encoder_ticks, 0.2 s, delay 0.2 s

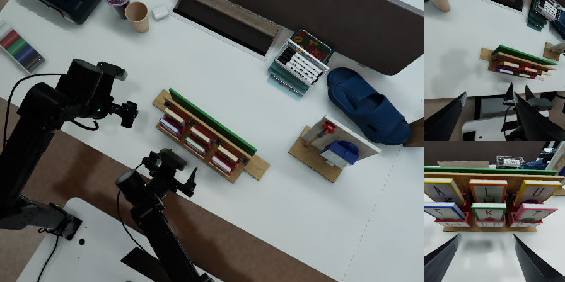R joints 65 122 91 -30 57 55, 337 74 106, 86 -11 -50, -12 -99 2, 87. L joints -3 94 111 -80 9 -12, 367 255 262, 39 -19 -90, 8 -97 24, 82. Camera 248 -73 1126, 17 10 -98, 48 -87 0
2791,3431,3085,1704,2700,2676,87,2010,3121,3309,1133,2155,1911,82

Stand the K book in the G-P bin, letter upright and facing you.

2820,3414,3102,1629,2722,2735,88,2010,3121,3309,1133,2155,1911,83
